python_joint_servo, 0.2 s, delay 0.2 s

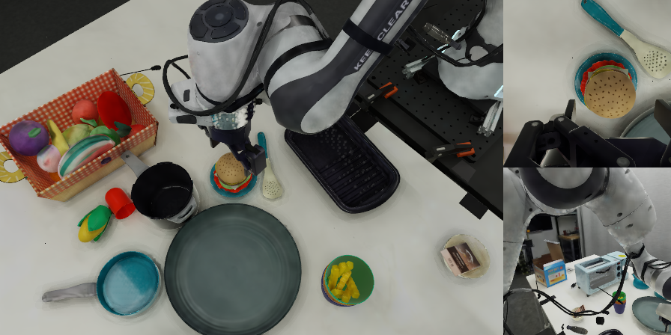R joints -8 25 -9 -120 7 146 -27, 556 -168 87, -1 0 -100, -9 100 0, 88. Camera 764 124 756, -30 -34 -89, -76 65 1
arm.servo_j([-0.136, 0.435, -0.155, -2.096, 0.127, 2.543, -0.476])
arm.gripper.move(0.088)

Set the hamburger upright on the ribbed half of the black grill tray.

arm.servo_j([-0.146, 0.501, -0.141, -2.084, 0.142, 2.597, -0.488])
